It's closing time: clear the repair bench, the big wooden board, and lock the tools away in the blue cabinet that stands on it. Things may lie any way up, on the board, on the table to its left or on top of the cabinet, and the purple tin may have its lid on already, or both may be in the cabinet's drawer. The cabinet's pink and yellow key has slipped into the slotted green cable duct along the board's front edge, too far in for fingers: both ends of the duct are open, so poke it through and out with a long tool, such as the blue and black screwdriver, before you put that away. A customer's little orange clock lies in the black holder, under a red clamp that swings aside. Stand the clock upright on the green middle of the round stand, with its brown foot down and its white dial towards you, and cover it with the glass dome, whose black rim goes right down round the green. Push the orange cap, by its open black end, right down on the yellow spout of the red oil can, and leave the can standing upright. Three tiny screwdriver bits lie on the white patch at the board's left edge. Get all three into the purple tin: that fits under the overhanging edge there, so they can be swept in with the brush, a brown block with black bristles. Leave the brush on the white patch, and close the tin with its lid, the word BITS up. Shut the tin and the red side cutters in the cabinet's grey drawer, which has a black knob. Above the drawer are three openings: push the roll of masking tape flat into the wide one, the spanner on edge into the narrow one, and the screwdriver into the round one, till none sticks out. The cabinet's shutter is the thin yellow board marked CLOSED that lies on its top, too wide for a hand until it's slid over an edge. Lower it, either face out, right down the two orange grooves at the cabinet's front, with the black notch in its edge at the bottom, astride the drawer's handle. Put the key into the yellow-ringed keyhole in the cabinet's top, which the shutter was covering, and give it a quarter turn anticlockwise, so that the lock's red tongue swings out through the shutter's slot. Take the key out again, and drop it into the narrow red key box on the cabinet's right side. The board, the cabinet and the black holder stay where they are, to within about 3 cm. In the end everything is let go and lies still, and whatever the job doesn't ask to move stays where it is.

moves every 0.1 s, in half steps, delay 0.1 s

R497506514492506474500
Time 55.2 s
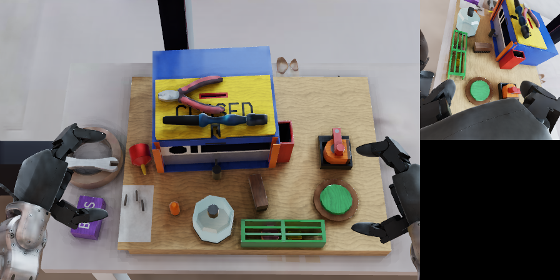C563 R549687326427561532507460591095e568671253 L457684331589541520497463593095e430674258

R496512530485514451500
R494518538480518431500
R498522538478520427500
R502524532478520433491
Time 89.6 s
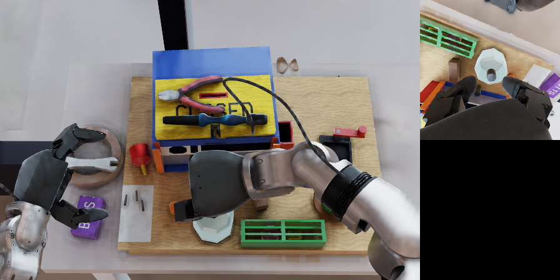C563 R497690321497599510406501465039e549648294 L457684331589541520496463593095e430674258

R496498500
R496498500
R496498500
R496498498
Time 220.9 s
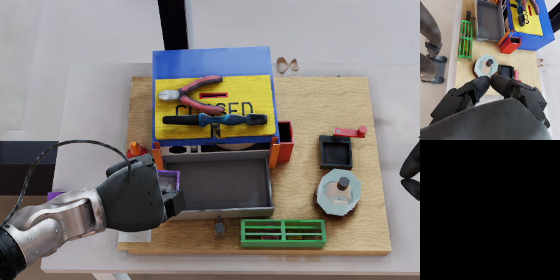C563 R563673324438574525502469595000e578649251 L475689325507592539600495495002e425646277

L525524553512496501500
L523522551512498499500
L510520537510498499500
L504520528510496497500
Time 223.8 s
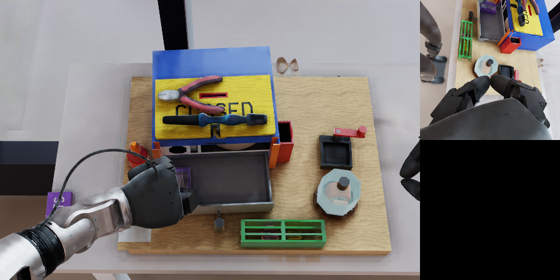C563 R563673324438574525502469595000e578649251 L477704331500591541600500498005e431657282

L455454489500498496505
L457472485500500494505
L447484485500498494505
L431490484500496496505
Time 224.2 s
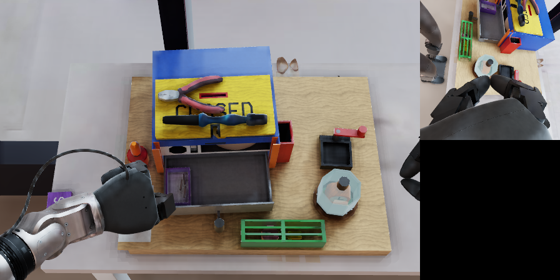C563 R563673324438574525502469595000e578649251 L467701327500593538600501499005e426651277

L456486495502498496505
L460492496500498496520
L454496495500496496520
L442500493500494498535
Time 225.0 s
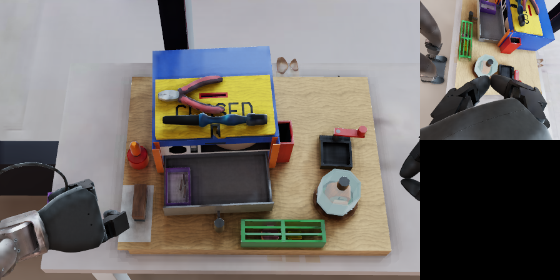C563 R563673324438574525502469595000e578649251 L448704320500595531600499503039e422648270

L446508493502496502512
L454508497502498502509
L456508499502498502507
L464504502504498502506
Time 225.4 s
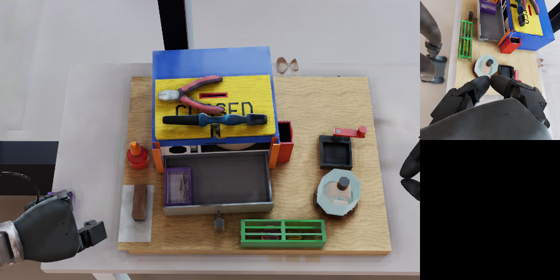C563 R563673324438574525502469595000e578649251 L440707318499596529600499504045e421648269

L470502500502498502506
L476500501504498502506
L478500503504498502506
L480500503504498502505
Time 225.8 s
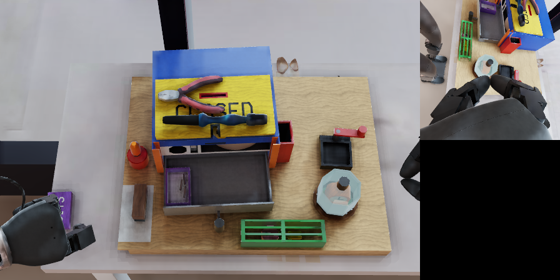C563 R563673324438574525502469595000e578649251 L436709316499596528600500505046e422649269

L480498505504498502505
L480500503504500502505
L484498505504500502505
L488496507504500502505
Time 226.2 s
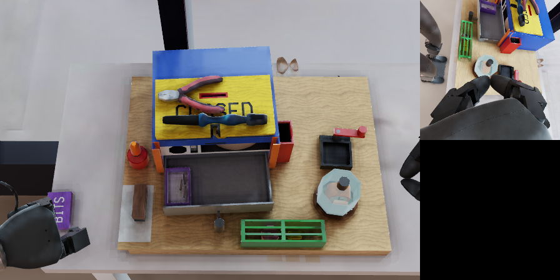C563 R563673324438574525502469595000e578649251 L434710316498596528600500505046e422650269

L492492506504500500505
L494492506504500500505
L494492508504498502505
L494492508504498502505
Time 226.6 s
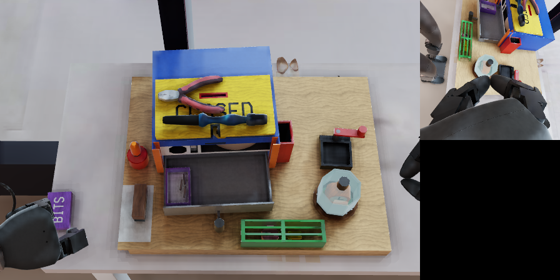C563 R563673324438574525502469595000e578649251 L433710315499596527600500505046e422650270

L496492508504498502505
L496492506504500500505
L498494506504500500505
L498494504502500500505
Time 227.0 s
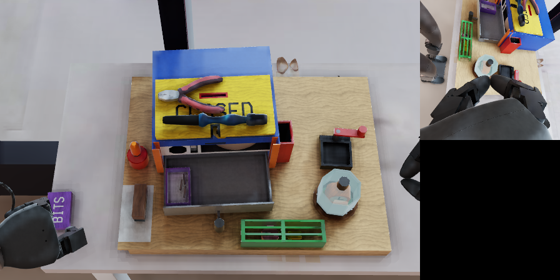C563 R563673324438574525502469595000e578649251 L433710316498596528600501505046e422650270

L498496502502500500505
L498498500500500500505
L500500500500500500505
L500502498500500500505
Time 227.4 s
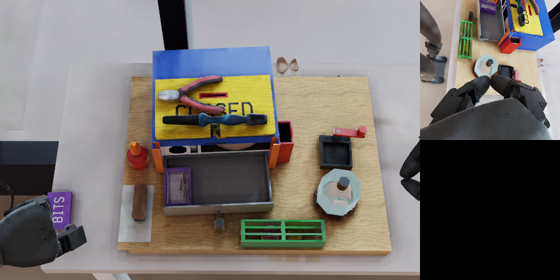C563 R563673324438574525502469595000e578649251 L433709316498596529600500505046e422650270

L500502500500500500505
L499510518506500502505
L500518534510502501505
L502520542512502501505
L498510526508500504505
L493510518506500504505
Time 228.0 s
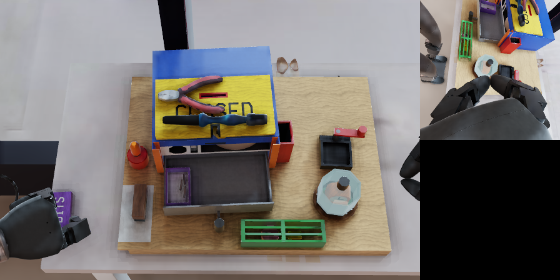C563 R563673324438574525502469595000e578649251 L433712321498594534600500505046e424654273

L499514516504500502505
L497518518504500502505
L499516514504500502505
L496516508502502502505
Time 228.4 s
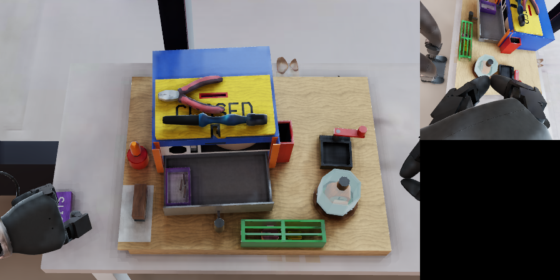C563 R563673324438574525502469595000e578649251 L433714324497593536600501505046e426657275

L498516504502502502505
L500518502500502502505
L500516504500500500505
L500514500498500500505
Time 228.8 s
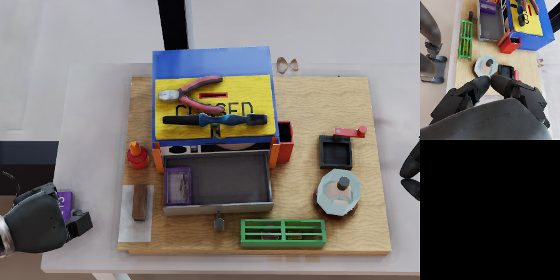C563 R563673324438574525502469595000e578649251 L433717326497592538600501505046e428660277

L498508498498500502505
L502504496498502502460
L504504496498502500460
L502504498498502500464
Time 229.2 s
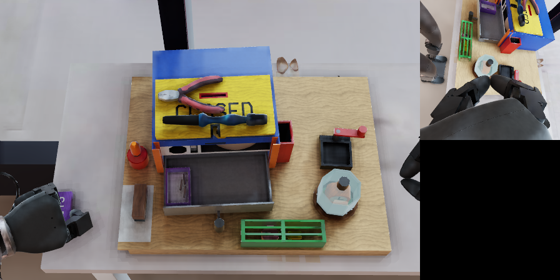C563 R563673324438574525502469595000e578649251 L433718326497592538600501505039e429661277

L500504498498502500466
L500504498498500502466
L502504498498500500466
L504504498
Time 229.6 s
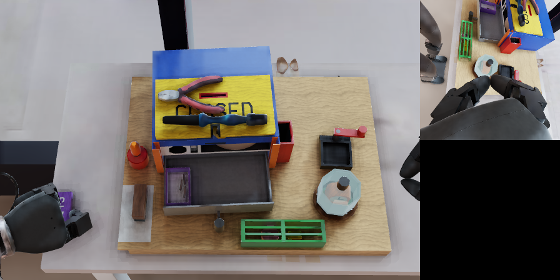C563 R563673324438574525502469595000e578649251 L433718326497592538600501504038e429662277

L502502498
L502502498
L502502498
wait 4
L510472493
L515442489
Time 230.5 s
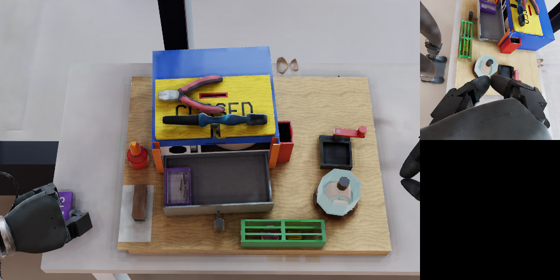C563 R563673324438574525502469595000e578649251 L432717325496593537600502505038e429660277

L559424482
L587418483506500494490
L602426490508502494490
L598438498508502494490
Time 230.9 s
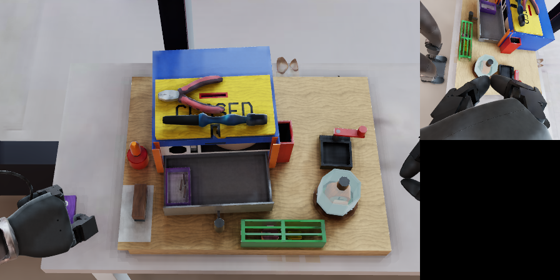C563 R563673324438574525502469595000e578649251 L439707320494594534600505505038e422649271

L585448507508500496490
L577448513510498495490
L581450517508498496490
L577454519508496496490
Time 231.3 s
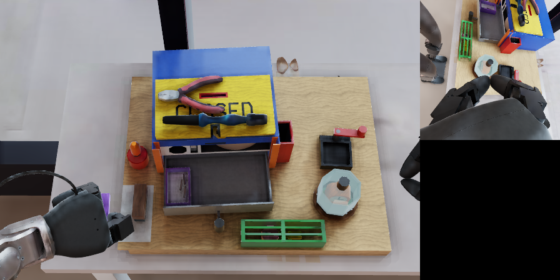C563 R563673324438574525502469595000e578649251 L453701319495594534600504504038e421646269

L582460525508498496490
L582464529508498496490
L578466533508498496490
L570474536506498496490
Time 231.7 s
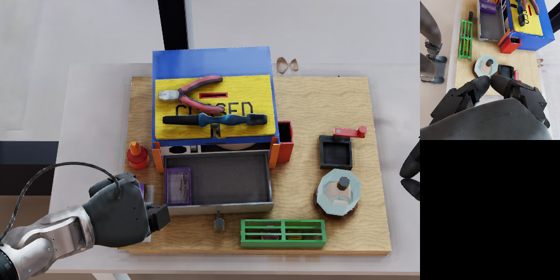C563 R563673324438574525502469595000e578649251 L469697323495594535600504504038e424649275

L559482541508496496490
L549486541508496498490
L536486536508494498490
L528482532508494498490
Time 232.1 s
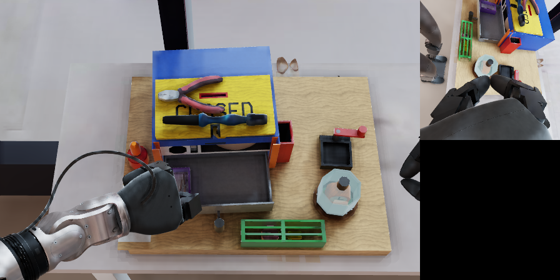C563 R563673324438574525502469595000e578649251 L478697326495594535600504504038e428652280

L518490527506496496490
L515494523506498496490
L511496519506498496490
L511494519508498496490
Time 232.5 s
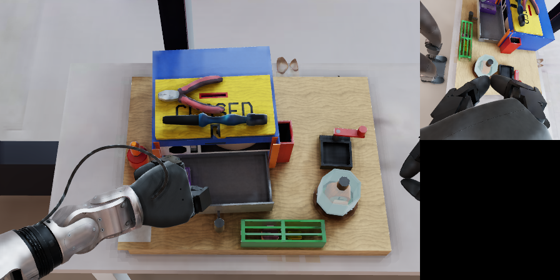C563 R563673324438574525502469595000e578649251 L480699329494594534600504505038e431655283

L511492519510498495490
L511494519510498495490
L509494517508498496490
L507488516508500496490
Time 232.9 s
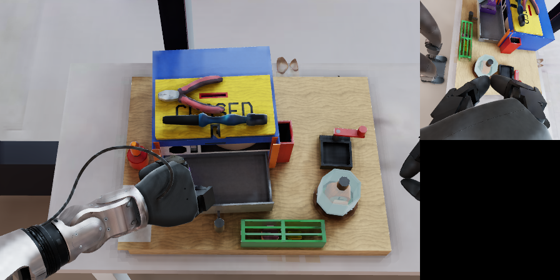C563 R563673324438574525502469595000e578649251 L482701330495594535600504505038e432656284

L505486512506500498490
L505484510506500498490
L507482510508500496490
L507482510508500496490
L507482510508500496490
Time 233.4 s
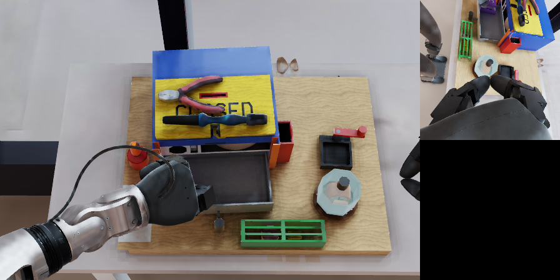C563 R563673324438574525502469595000e578649251 L482702330495593535600504506038e433657284

L504486508
L502492506
L500494504
hold
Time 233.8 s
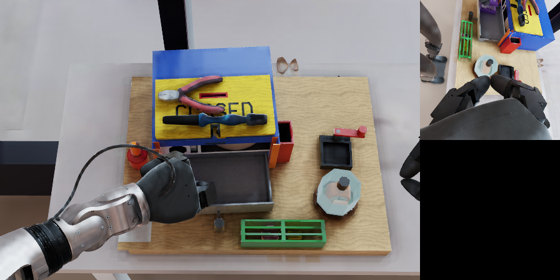C563 R563673324438574525502469595000e578649251 L483700331496593537600502506038e433657284

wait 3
L500506500
L500512500
L500514500
L498520498
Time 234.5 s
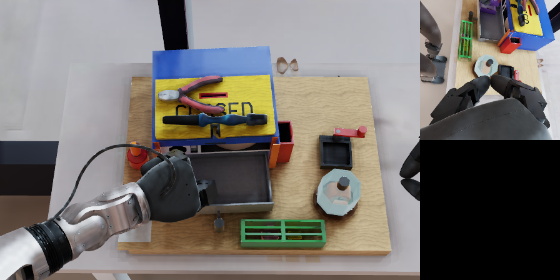C563 R563673324438574525502469595000e578649251 L483700332497592539600501506038e433657285

L498522496
L498520496
L500514496
L500510496
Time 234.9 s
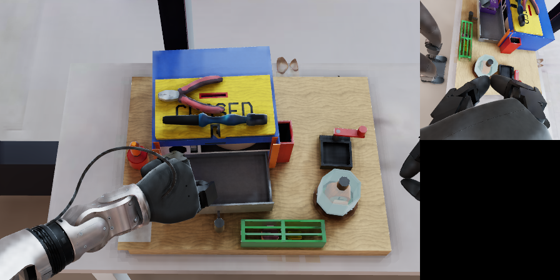C563 R563673324438574525502469595000e578649251 L483702332497592539600501506038e433658285

L500510496
L500510496
L500512496
L500512496
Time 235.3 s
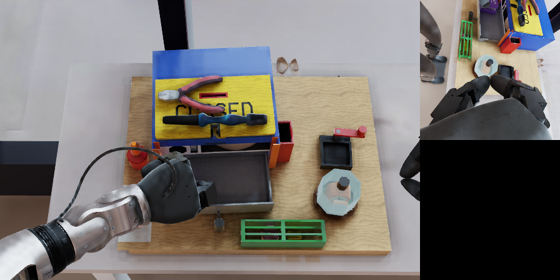C563 R563673324438574525502469595000e578649251 L483702332496592539600501506038e433658285

L500512498
L500512498
L500512498
L500512498
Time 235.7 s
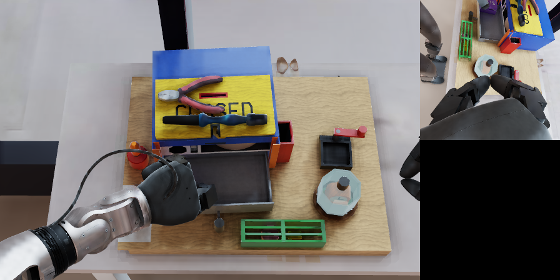C563 R563673324438574525502469595000e578649251 L483704332496592538600502506038e434659285

L498508498
L498506498
L498506498
L498506498
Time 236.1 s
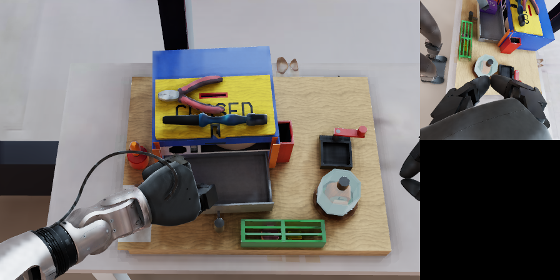C563 R563673324438574525502469595000e578649251 L483704332497592539600501506038e434659285

L498506496
L500506496
L500506496
L500506496
L500500500500500500490
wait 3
L500500500500500500518
L500500500500500500518
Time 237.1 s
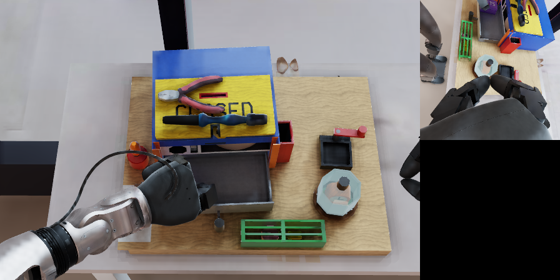C563 R563673324438574525502469595000e578649251 L483704332497592539600501506038e434659285

L500500500500500500514
L500498502500500500510
L502496502502500498508
L502496504502500498507
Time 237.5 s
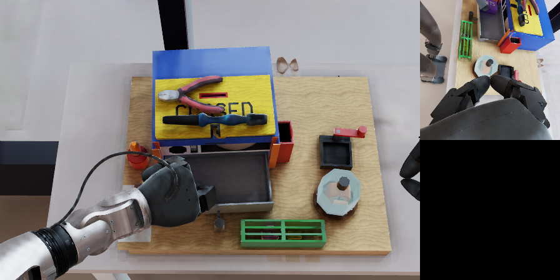C563 R563673324438574525502469595000e578649251 L483705332496592538600502506044e434659285

L502494504502500498506
L502496502502500500506
L500496502502500500505
L500496502502500500505
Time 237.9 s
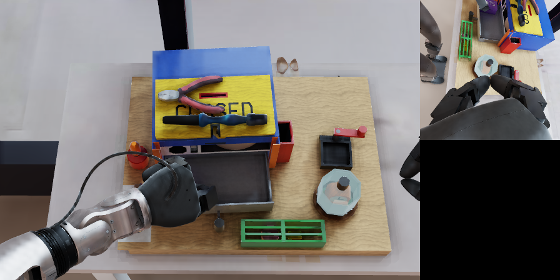C563 R563673324438574525502469595000e578649251 L483705332496592538600501506045e434660285

L500496502500500500505
L500498502500500500505
L500478494500500500505
L501460486500500500505
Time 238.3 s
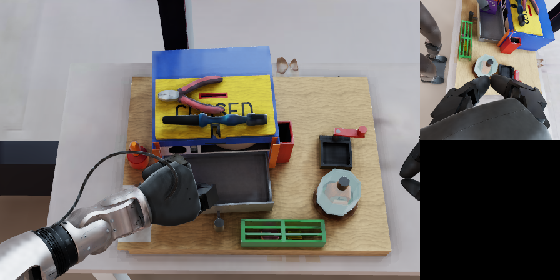C563 R563673324438574525502469595000e578649251 L483704332496592539600502506045e434659285

L502432496496488496505
L504418508489474489505
L500416530481456483505
L499420544479442479505
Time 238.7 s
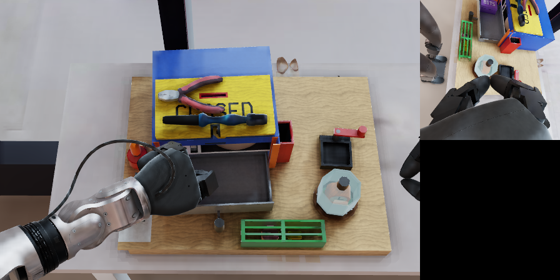C563 R563673324438574525502469595000e578649251 L482693333494593537599500516045e432654285

L495434550477438479494
L493448549479440479494
L489462547481446481478
L489468545483448483479
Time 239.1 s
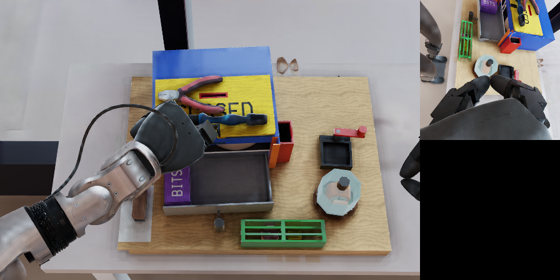C563 R563673324438574525502469595000e578649251 L482681342494597522585493551040e436652289

L489474551481444483484
L489476557479438481493
L488492561477432479500
L482506561477428479500
